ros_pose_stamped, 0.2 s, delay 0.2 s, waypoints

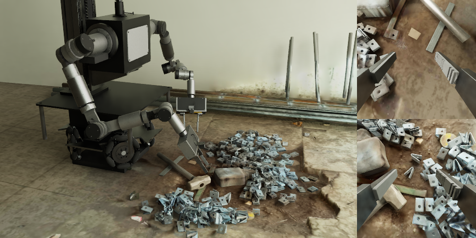R 490 -206 139, 52 16 -84, 23 -97 -4, 61. L 291 189 133, 18 -53 -83, -93 -36 3, 62. Camera 906 -1674 910, -32 88 -34, 94 35 0
right_pose: {position: {x: 0.4896, y: -0.2063, z: 0.1395}, orientation: {x: -0.953, y: -0.106, z: -0.279, w: 0.054}}
right_gripper: {position: 0.0609}
left_pose: {position: {x: 0.2913, y: 0.1889, z: 0.1329}, orientation: {x: 0.793, y: -0.536, z: 0.233, w: 0.174}}
left_gripper: {position: 0.0621}

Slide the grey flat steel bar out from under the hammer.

right_pose: {position: {x: 0.4919, y: -0.1498, z: 0.1021}, orientation: {x: -0.972, y: -0.012, z: -0.234, w: 0.005}}
right_gripper: {position: 0.0560}
left_pose: {position: {x: 0.2732, y: 0.1190, z: 0.1029}, orientation: {x: 0.670, y: -0.663, z: 0.233, w: 0.238}}
left_gripper: {position: 0.0513}
